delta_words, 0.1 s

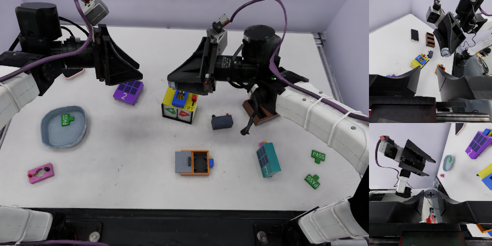R -6 439 326, -96 18 20, 21 96 17, 39. L -102 444 361, 94 21 25, 32 -40 -86, 50. Camera 698, 3 90 44, 100 -3 0

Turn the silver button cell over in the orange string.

R right 8 up 20 away 26 tipnear 8 ccw 2 tipleft 12 close 39 L right 18 up 23 near 7 tipaway 18 cw 14 tipleft 2 close 1
